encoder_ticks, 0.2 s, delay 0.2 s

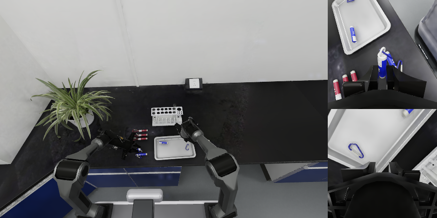R joints 21 111 -80 -5 50 72, 402 -160 83, 27 2 -96, 72 66 22, 24. L joints -7 106 -60 -47 52 -39, 330 131 69, 7 -59 -81, -88 35 -33, 12. Camera -56 -58 921, 63 2 -77, 0 -100 -3
2291,3309,1139,1995,2622,2869,24,1972,3255,1361,1510,2640,1606,12

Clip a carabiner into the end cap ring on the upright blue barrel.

2219,3310,1167,1952,2581,2782,23,1984,3242,1359,1546,2583,1643,0
